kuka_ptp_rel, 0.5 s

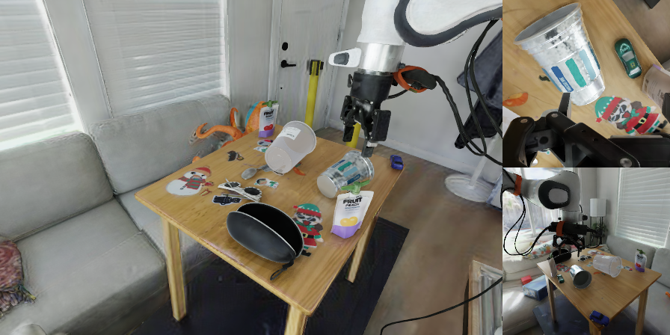R joints 3 -18 -7 -125 4 106 -46, 456 -11 143, -2 10 -99, -68 73 9, 88. Camera 338 592 441, 47 -71 -53, -83 -56 1

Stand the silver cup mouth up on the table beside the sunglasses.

PTP_REL {A1 0.86, A2 0.63, A3 -4.13, A4 -1.51, A5 1.05, A6 3.80, A7 -14.70}
